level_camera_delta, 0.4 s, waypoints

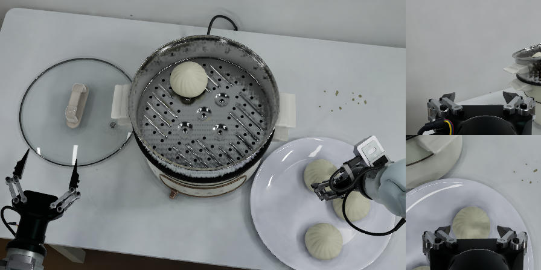R 273 1091 357, -23 90 36, 84 0 55, 89. L -287 944 347, 13 7 99, 96 26 -14, 90. Camera 1138, 0 92 38, 100 0 0

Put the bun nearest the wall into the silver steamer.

R493519504499499500501
